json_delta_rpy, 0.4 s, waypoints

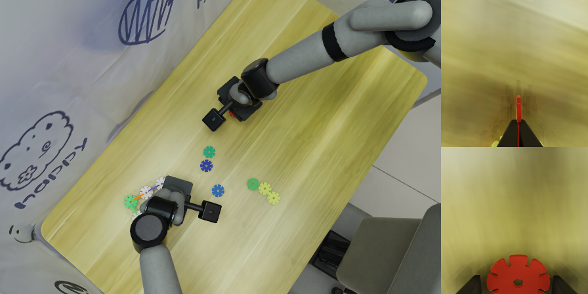R 431 -167 12, 2 7 -100, 96 -27 0, 38. L 432 122 32, -1 0 -100, -25 97 0, 1. Camera 330 91 875, 10 -17 -98, -86 -52 0

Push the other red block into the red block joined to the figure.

{"right": {"position": {"x": -0.5, "y": 1.9, "z": 0.3}, "rotation": {"roll": 0.3, "pitch": -0.4, "yaw": 0.0}, "grip": 0.31}, "left": {"grip": 0.00}}
